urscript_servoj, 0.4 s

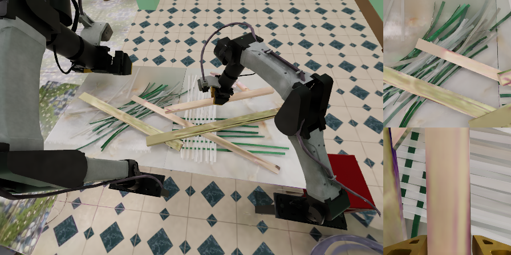R joints 37 143 140 -82 -22 -69, 364 42 101, -16 36 -92, 95 31 -4, 29. L joints 14 77 98 -83 6 12, 277 361 315, 49 3 -87, 2 -100 -2, 94. Camera -55 36 619, 46 14 -88, 16 -98 -7
servoj([0.6428, 2.5012, 2.4493, -1.4237, -0.3887, -1.2079]) # right
rq_move(175) # right
servoj([0.2359, 1.3398, 1.7148, -1.4440, 0.0984, 0.2065]) # left
rq_move(0) # left

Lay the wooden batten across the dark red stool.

servoj([0.6378, 2.5028, 2.4955, -1.4354, -0.3922, -1.2227]) # right
rq_move(255) # right
